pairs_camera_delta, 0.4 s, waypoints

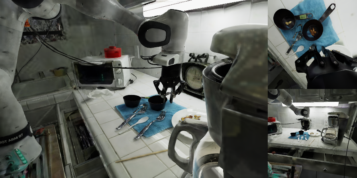R 146 48 671, -2 91 41, 100 1 3, 28. Camera 374, -7 -93 -36

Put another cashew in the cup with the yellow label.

position x=+35 y=+24 z=-51 rotation rx=-0.7 ry=+13.7 rz=+12.2 grip=+1
